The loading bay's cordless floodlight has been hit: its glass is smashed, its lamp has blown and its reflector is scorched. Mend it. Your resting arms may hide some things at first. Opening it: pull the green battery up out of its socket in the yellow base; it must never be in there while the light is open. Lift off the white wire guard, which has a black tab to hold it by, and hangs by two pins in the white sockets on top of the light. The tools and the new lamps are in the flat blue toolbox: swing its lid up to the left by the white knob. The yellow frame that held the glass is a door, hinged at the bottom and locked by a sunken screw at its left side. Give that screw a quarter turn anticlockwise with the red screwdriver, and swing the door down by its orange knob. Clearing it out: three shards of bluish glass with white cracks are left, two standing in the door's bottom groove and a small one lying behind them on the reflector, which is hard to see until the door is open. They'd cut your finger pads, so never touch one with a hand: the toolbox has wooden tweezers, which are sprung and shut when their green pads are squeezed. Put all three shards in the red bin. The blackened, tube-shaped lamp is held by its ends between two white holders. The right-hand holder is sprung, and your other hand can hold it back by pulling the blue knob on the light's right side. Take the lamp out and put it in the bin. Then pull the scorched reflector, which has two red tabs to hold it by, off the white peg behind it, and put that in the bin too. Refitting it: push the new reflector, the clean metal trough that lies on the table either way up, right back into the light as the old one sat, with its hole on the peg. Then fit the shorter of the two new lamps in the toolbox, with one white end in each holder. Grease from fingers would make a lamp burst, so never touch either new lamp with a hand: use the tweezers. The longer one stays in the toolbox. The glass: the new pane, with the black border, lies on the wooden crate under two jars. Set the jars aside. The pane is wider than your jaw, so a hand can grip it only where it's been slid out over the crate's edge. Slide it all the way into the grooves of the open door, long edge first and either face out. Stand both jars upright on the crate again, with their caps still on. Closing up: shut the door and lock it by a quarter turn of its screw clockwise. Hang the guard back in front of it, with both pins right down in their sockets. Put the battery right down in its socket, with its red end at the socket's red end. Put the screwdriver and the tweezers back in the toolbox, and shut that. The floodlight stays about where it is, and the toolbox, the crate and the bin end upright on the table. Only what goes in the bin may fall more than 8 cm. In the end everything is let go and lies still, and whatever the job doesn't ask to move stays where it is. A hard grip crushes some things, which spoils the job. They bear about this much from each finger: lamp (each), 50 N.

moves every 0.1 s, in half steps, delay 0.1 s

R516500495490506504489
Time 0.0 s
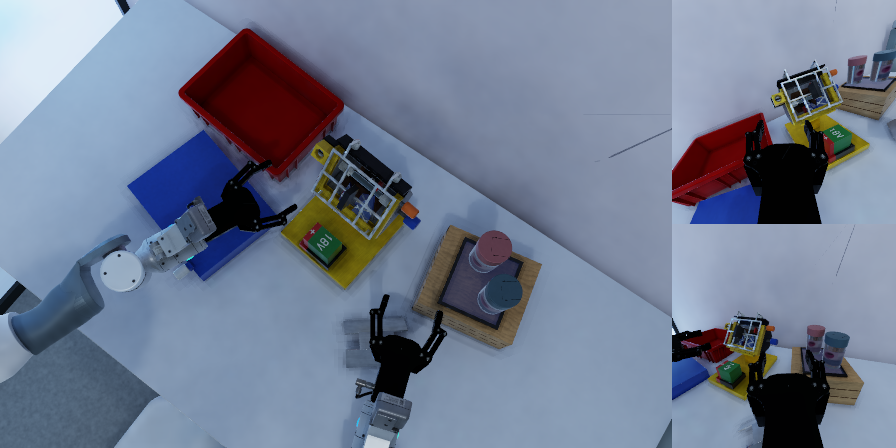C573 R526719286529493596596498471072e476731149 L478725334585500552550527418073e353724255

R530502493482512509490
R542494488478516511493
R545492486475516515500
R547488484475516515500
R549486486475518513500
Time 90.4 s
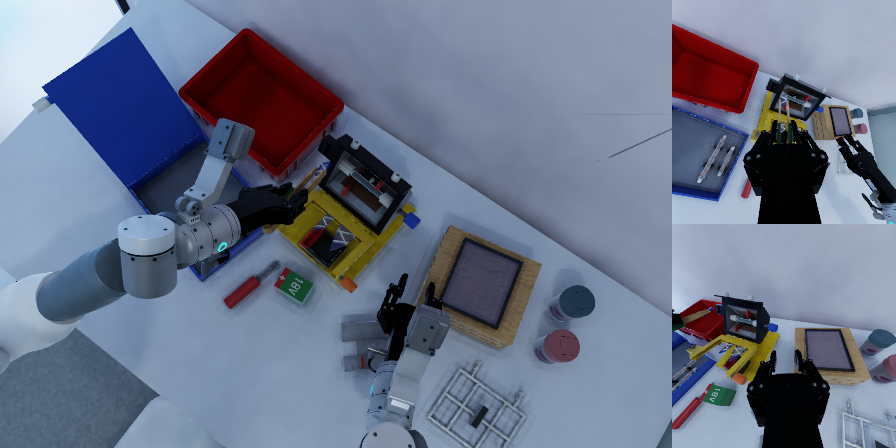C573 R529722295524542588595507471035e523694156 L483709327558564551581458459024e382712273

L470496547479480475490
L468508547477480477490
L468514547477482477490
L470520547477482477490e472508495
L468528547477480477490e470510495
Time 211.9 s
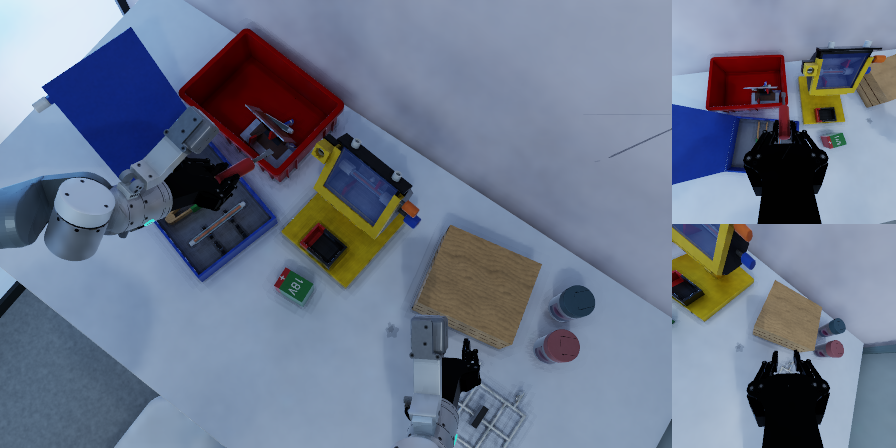C573 R544730271532572561594466491029e529671150 L456716335551570550570500429020e343665294

R507506480496510508500 L454538510504502496490
R509510472494514512500 L453540514508504492490
R513510467494518512500 L435556517504502494490
R509506478496512508500 L454540508502502496490
R507508480494512510500 L456540510504502496490
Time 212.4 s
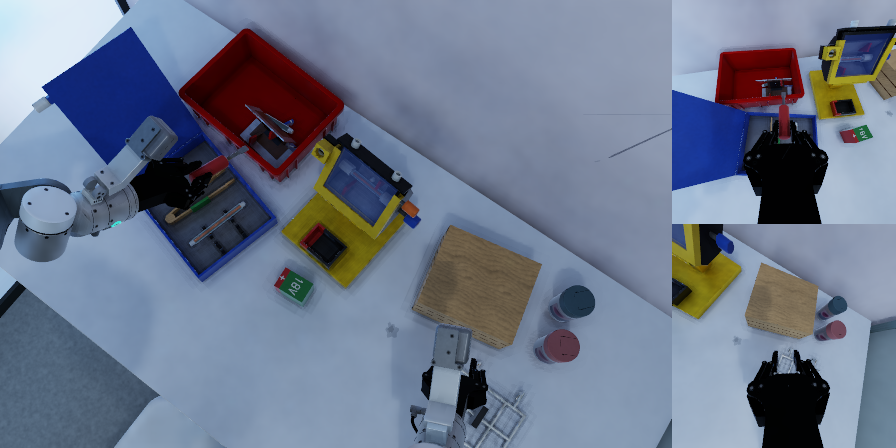C573 R546732266532577555595474481029e529671148 L444725339555565553569501427020e330666287

R509510472494516512500 L454542512506504492490
R513510469494518512500 L437556515504504494490
R509508478496512508500 L454542510
R511510476494514510500 L454544512502500496490
R511514466493520516500 L455546514506504492490
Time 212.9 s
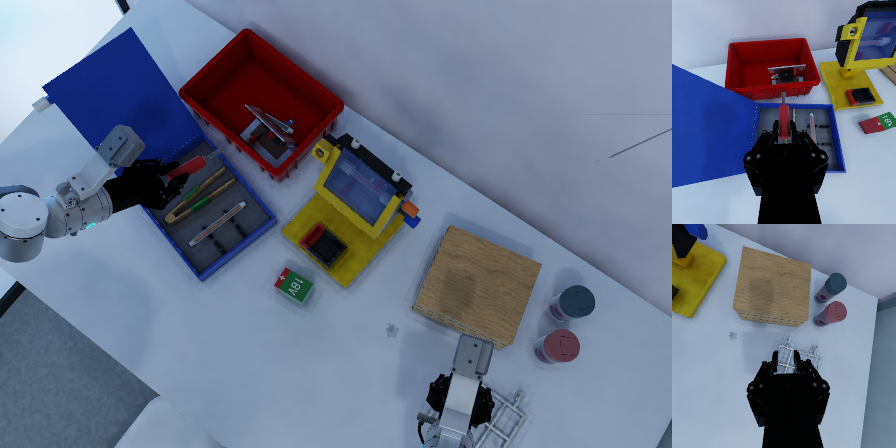C573 R547734259530583547594483469029e529671147 L435732342562557554565500424020e322666282

R513512469495518514500 L447554514504502496490
R515514465493520514500 L462550508
R514518461491522516500 L480544503500500498490
R515512469494516512500 L488534500
R513510475496514510500 L496530496
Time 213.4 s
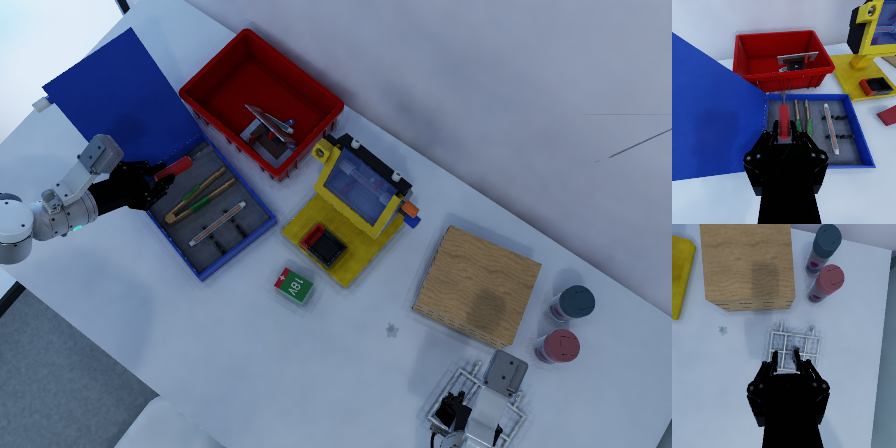C573 R550738251526589537589493454029e528671146 L427743345564554555565501424020e320667279

R509510478496514510500 L500528498
R509508480496512508500 L500528496
R507506484496510506500 L500522496
R506506488496506504500 L502518496e502512498
R506504490498506504500 L502518496e502514498
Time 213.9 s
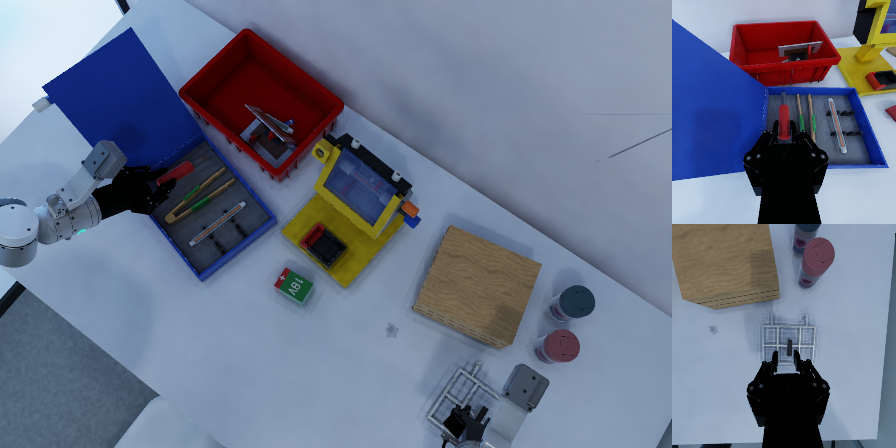C573 R552740246523592532584498446029e528670145 L427747345564554555565501424020e321669280

R504506488498506506500 L500520496
R506506488498508506500 L500522496
R506504490498506504500 L502512498
R504500496e502488500 L502508496
Re502488500 L500506496
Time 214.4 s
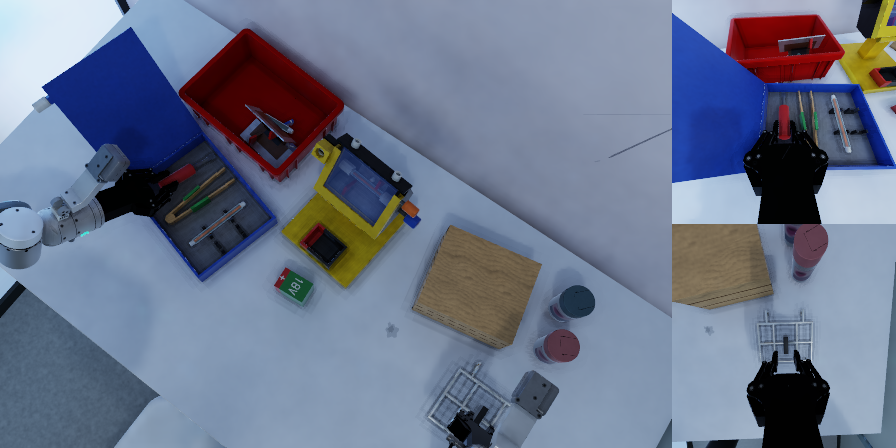C573 R552742244521593529581500442029e528670145 L427750345564554555565501424020e321671280

R502496500 L500504496
L500504498
hold
hold
hold
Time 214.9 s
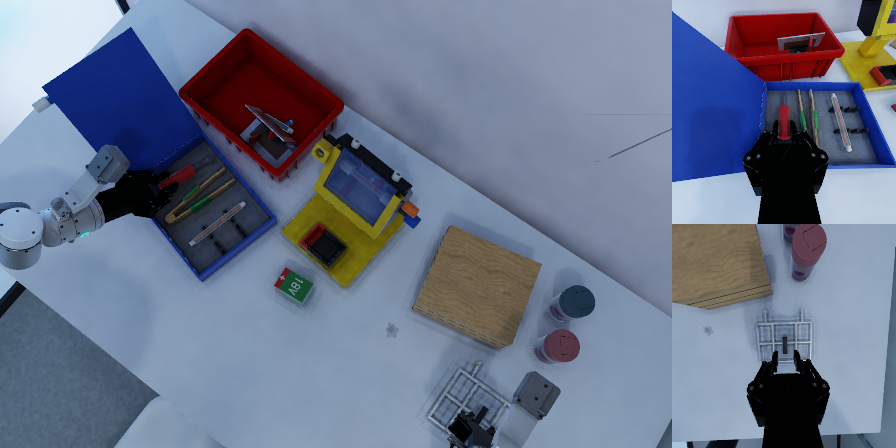C573 R553742244521593529581500442029e528669145 L427750345564554555565500424020e321671280

hold
L500500500500500500514
L500500500500500500513
L500500500500500500512
hold
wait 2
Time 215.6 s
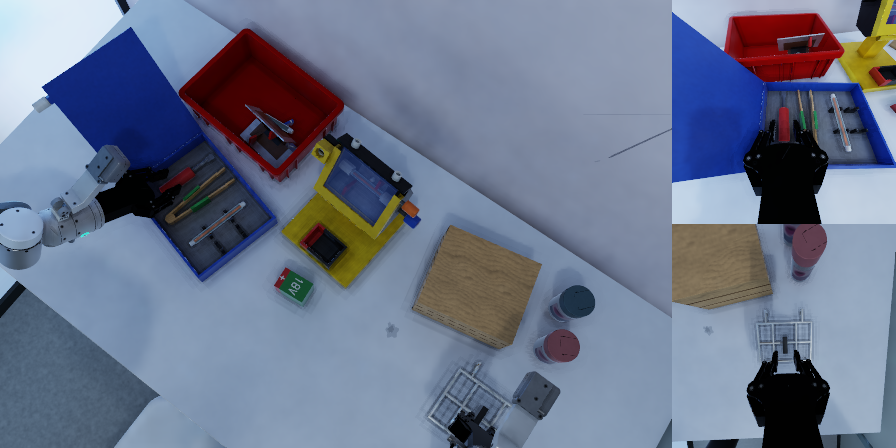C573 R553741244521593530581500442029e528669145 L427750345564554555565500424032e321670280

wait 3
L496472496
L494442492
L496446498
L480450503
L460448502500500498500
L458446508
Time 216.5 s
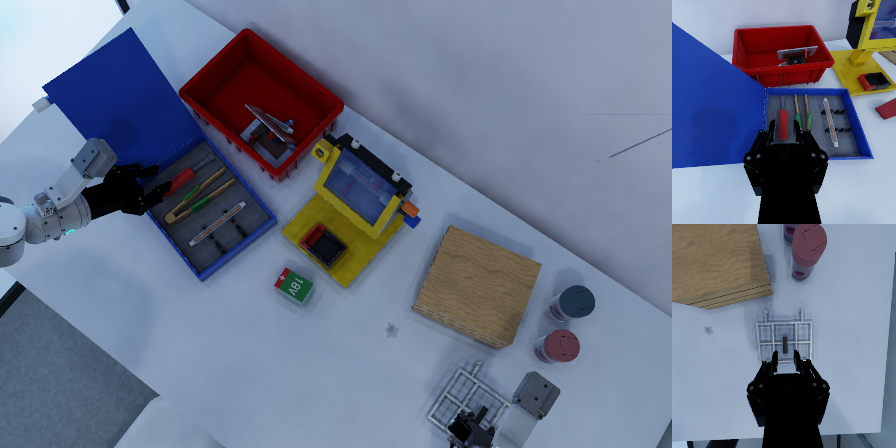C573 R553741244521593530581500442029e528669145 L423739343565554554564499423032e315665275

L450458506
L440464500500500496500
L428466501
L452478504
L456478500500498498500
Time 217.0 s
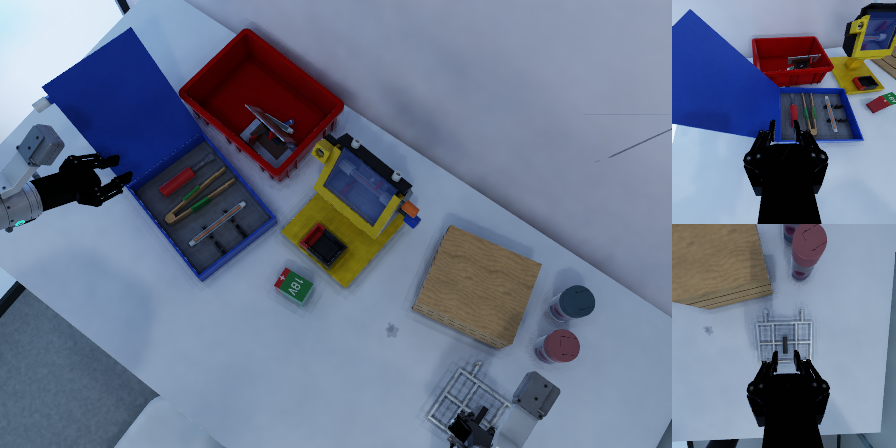C573 R553741244521593530581500442029e528669145 L411732343566553553564498423032e308659266

L446472494
L428468499500498498500
L454478500
L456478502502498498500
L446470500500500496500
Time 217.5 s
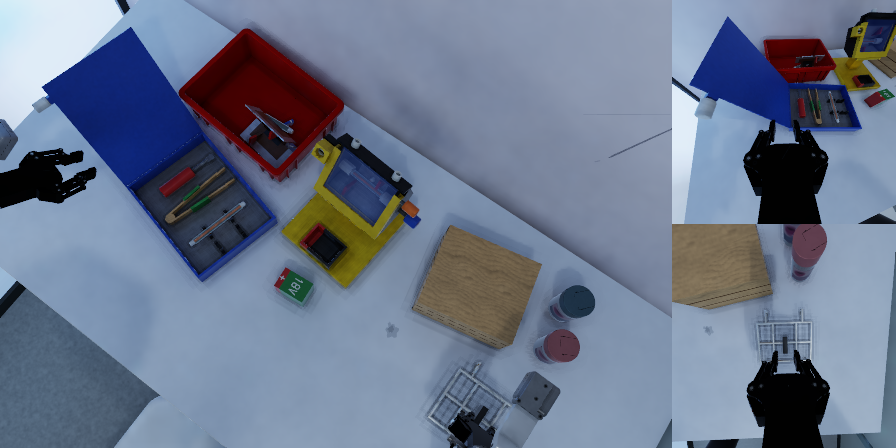C573 R553741244521593530581500442029e528669145 L398726342567552553564495423032e302653256

L428466507e486462457
L452478508e495472476
Re502488502 L457482516500498500500
Re502488502 L451472524498500496500
L438462539
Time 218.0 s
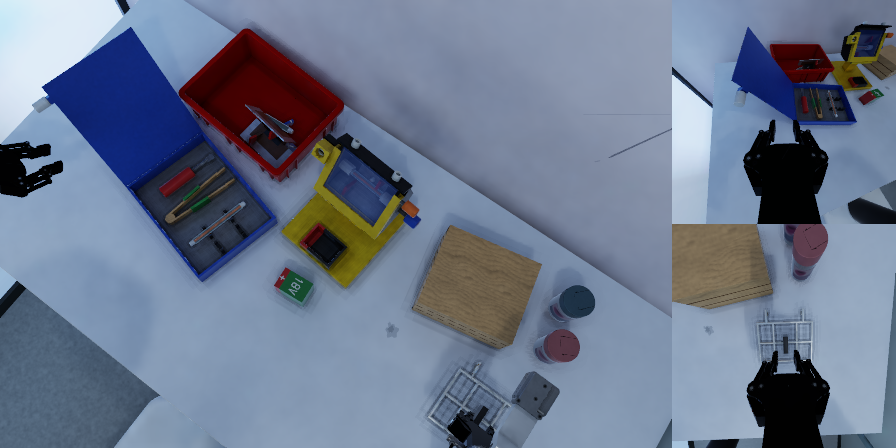C573 R553741244521593530581500442029e529668145 L386719344569551552563492423032e301649250

L454464552500498498500
L470468559
L482472557502498496500
L491482534
R504514508 L507498526
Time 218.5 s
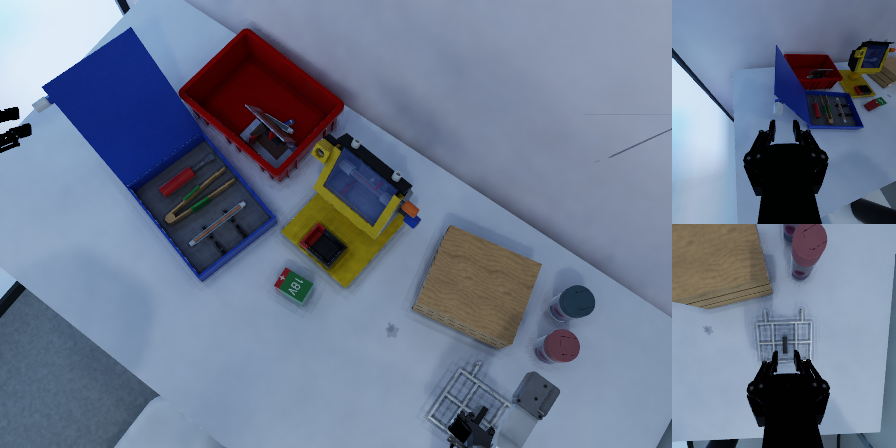C573 R553742244521593529581500442029e529668146 L378712356569549553564491424032e301650252

R506526512498500500500 L517506525
R504532510 L519506527
R502526508 L513504521
R502522504 L513504515
R502518504 L512506510
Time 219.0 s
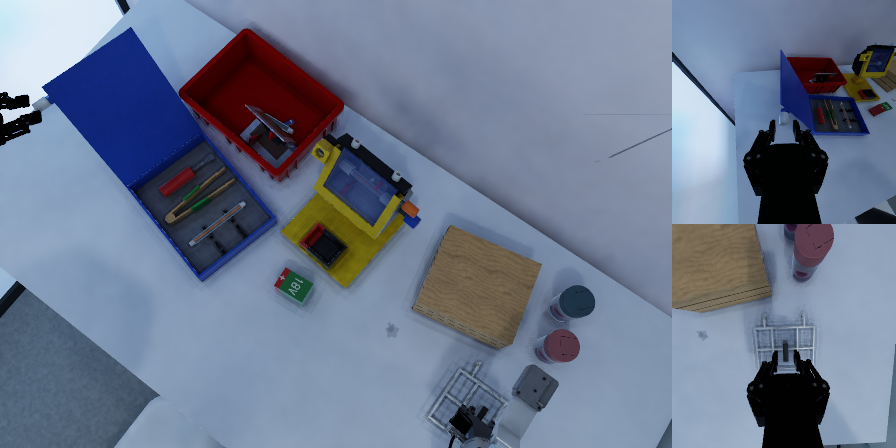C573 R554747246521593529581500442029e529669148 L381714361569549553564491424032e303653257

R500518504 L512506508
R500518504 L510506510
R500518502 L508506510
R502516502 L510506508
R500510502 L506504506
